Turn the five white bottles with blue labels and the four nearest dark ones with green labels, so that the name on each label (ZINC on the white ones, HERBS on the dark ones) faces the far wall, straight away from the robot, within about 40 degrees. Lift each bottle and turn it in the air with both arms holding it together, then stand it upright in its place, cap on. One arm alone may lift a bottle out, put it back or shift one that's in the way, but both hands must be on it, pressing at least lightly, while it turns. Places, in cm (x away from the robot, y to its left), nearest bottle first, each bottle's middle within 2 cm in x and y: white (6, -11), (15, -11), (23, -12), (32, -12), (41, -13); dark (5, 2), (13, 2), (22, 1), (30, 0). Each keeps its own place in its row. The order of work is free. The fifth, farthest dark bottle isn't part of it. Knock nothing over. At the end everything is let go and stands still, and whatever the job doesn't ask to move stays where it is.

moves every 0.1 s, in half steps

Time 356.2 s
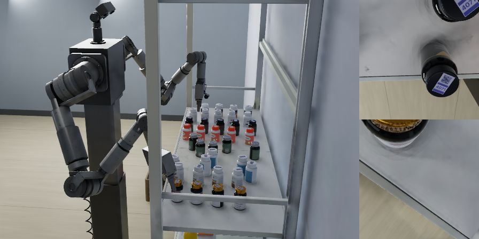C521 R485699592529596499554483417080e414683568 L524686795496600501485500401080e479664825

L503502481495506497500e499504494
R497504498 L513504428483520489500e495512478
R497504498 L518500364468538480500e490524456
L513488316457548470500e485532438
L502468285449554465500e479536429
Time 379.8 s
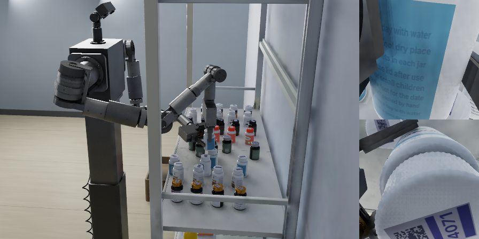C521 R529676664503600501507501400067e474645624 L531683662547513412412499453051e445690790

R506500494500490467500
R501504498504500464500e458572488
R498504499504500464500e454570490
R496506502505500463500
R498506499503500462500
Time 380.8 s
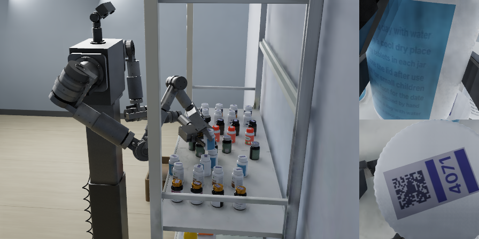C521 R530676664555583505510500400067e457669615 L531683662547513412412499453051e445690790

hold
R499500497500500500495
R499502494500500500495
R500502496
R500502496
R499502494
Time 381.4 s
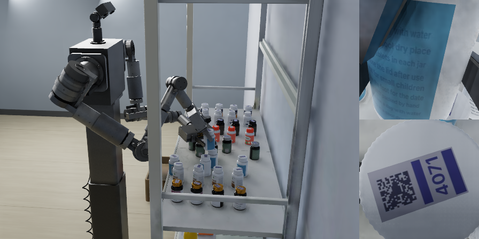C521 R530676663555583505509500400063e457669614 L531683662547513412412499453051e445690790

R499502494
R499502497500500500473
R500500500500500500473
R500500500500500500485
R501500498500500500485
R500500500500500500485
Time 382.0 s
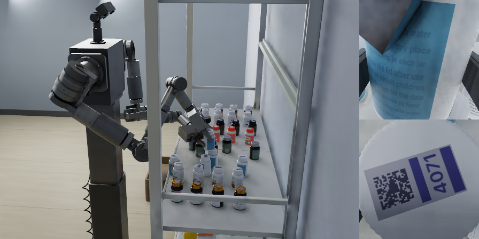C521 R530676663555583505509500400051e457669614 L531683662546513412412499453051e445690790

L500498500500500500517
L500500500500500500517
L500500500500500500507
hold
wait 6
L494500513e494504513
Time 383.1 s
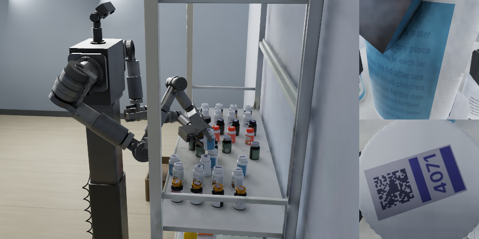C521 R530676663555583505509500400051e457669614 L531683662547513412412499453067e444690792

L481498545e480512542
L464496582e463518576
L449496605e450518601
L440492609e445512605
L444490592e451504592
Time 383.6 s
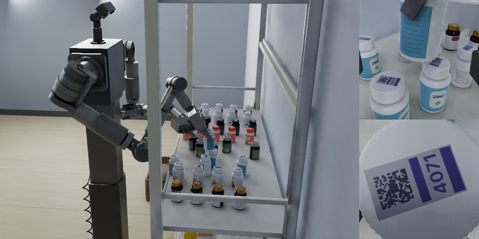C521 R530676663555583505509500400051e457669614 L520680684547513413412499453067e436693809

L461494561e467500562
L484500525e486500526
L496502507
hold
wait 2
R511500502e504496500
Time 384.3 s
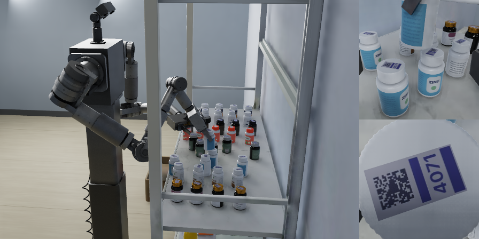C521 R531676663555583505509500400051e458669614 L516679689547513413412499453067e432693816

R538500510502498501490e515486507
R569500518e526472514
R593502521e536460518
R603504525502498501490e540454523
R598506522e538452522
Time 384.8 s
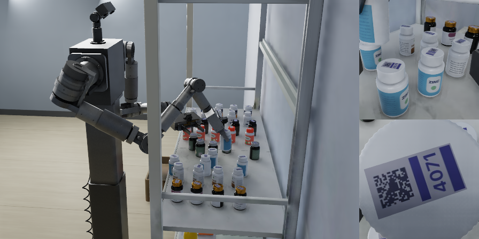C521 R552678667554584507510501401051e464661617 L516679689547513413412499453067e432693816

R588506518e534454522
R566504511e527462517
R541504507e517476511
R517498504e507490504
hold
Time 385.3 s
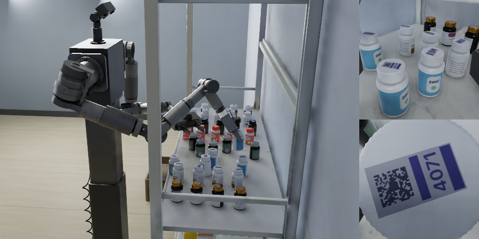C521 R564679669554584507510501401051e469654620 L516679689547513413412499453067e432693816

hold
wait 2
R506504502e502498501
R524516503e504492505
R544532505e508486510
R557546503e512478515
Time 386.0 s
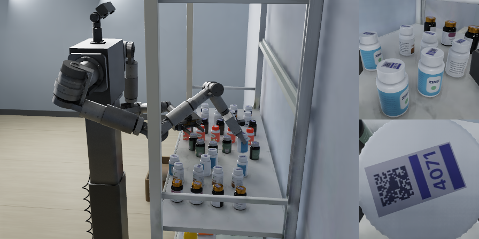C521 R571683670555583507510502401051e470652622 L516679689547513413412499453067e432693816

R562556499e514474516
R561562494e514472519
R554562489499502502490e513472518
R541556488497504501490e511476516
R531544489e509480513
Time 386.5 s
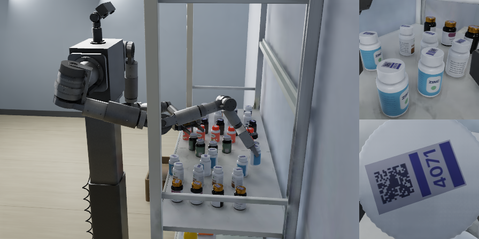C521 R585697668555583506509501400051e473646626 L516679689547513413412499453067e432693816

R517528492e505490508
R505510496e501496503
hold
hold
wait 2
R500512500
